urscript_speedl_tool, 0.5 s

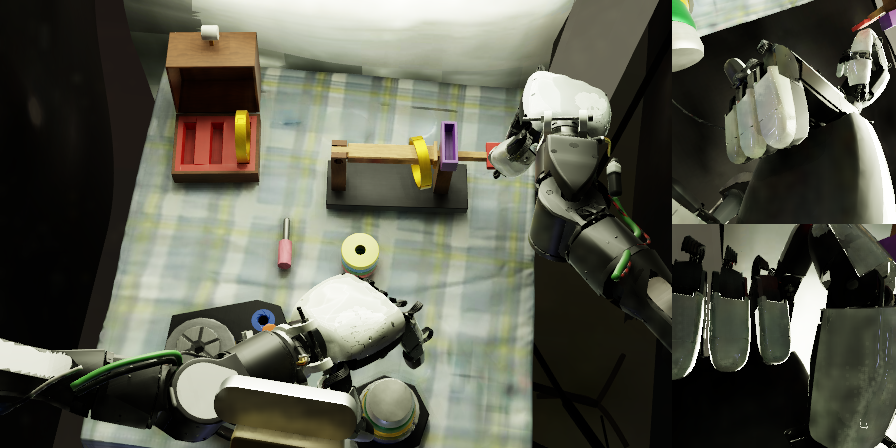R 195 907 530, -64 67 38, -52 -1 -85, 0, tips 43 83 63, 45 58 67, 27 75 4, 41 71 -10, 53 70 -27. L 52 916 249, 52 77 -38, 60 -1 80, 71, tips 14 -120 84, 15 -24 86, 19 -74 17, 37 -73 8, 51 -74 -6. Camera 1016, 0 90 43, 100 0 0

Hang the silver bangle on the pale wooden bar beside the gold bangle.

speedl(in_tool([0.000, 0.000, 0.000, 0.00, 0.00, 0.00]), a=5) # right
rq_move(255) # right
set_thumb([0.000, 0.000, 0.000]) # right
set_index([0.000, 0.000, 0.000]) # right
set_middle([0.000, 0.000, 0.000]) # right
set_ring([0.000, 0.000, 0.000]) # right
set_little([0.000, 0.000, 0.000]) # right
speedl(in_tool([0.032, -0.001, 0.042, 0.00, 0.01, 0.00]), a=5) # left
rq_move(35) # left
set_thumb([-0.001, -0.004, 0.000]) # left
set_index([-0.001, 0.003, 0.000]) # left
set_middle([0.000, 0.000, 0.000]) # left
set_ring([0.000, 0.000, 0.000]) # left
set_little([0.000, 0.000, 0.000]) # left
